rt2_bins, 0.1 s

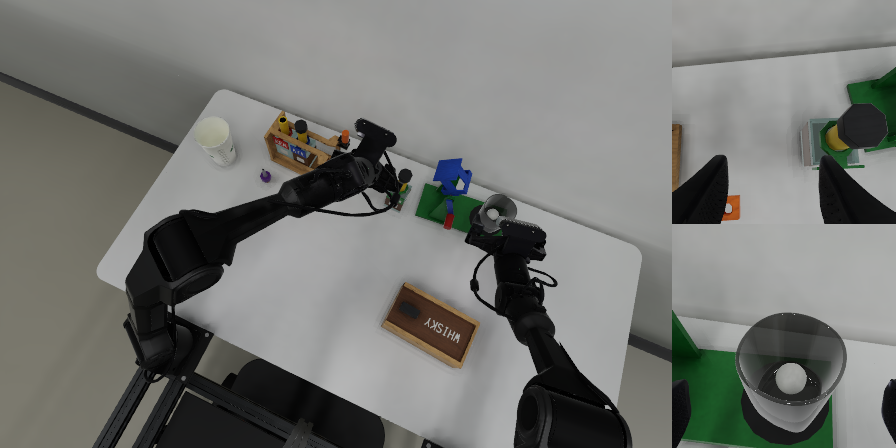R 508 -232 108, 84 16 -52, 18 -98 0, 99. L 483 62 179, 59 -9 -80, -12 -99 2, 44. Camera 109 -19 869, 31 14 -94, 42 -91 0

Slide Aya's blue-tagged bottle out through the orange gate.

0 128 128 128 128 128 128 0 128 140 128 127 128 127 142
